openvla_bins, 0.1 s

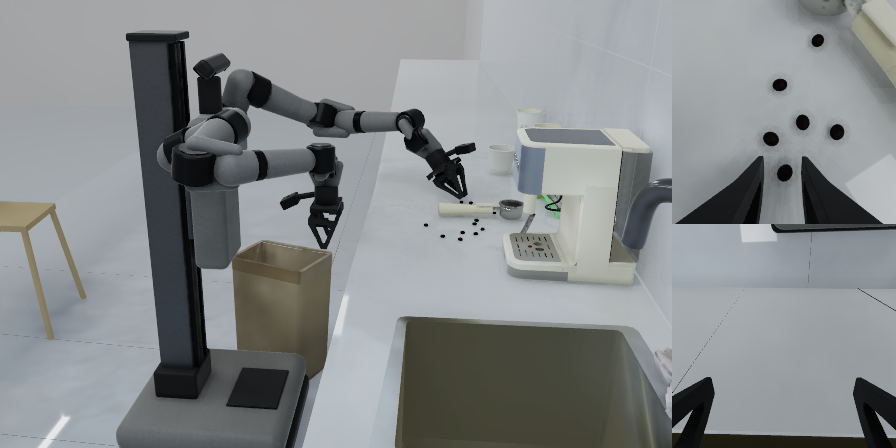R -23 34 1621, 0 94 33, 13 -33 94, 89. L 340 -82 1817, 54 83 -13, -60 28 -75, 23. Camera 573, 0 -94 -34

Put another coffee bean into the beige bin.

128 128 128 128 128 128 252 128 130 129 128 128 128 69
